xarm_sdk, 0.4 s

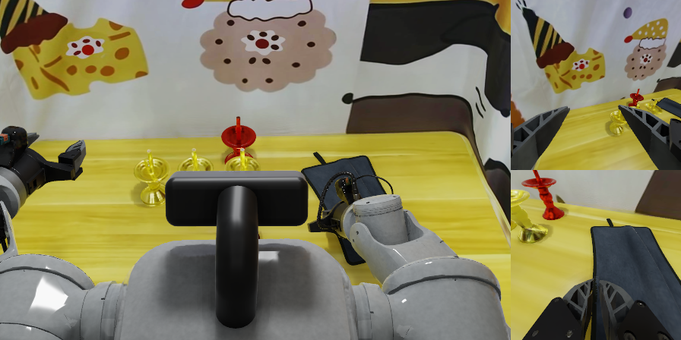R 500 -168 12, 70 19 -69, 26 -96 0, 9. L 462 318 250, 94 -21 -27, -22 -98 0, 79. Camera -321 -19 969, 71 0 -71, 1 -100 0
right.set_servo_cartesian([500.1, -168.4, 12.3, -180.0, -46.8, 15.3])
right.set_gripper_position(96)
left.set_servo_cartesian([461.9, 318.2, 249.8, 179.7, -74.1, -12.5])
left.set_gripper_position(850)

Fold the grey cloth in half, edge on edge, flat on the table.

right.set_servo_cartesian([505.0, -186.2, 58.1, -168.9, -45.2, 7.7])
right.set_gripper_position(0)
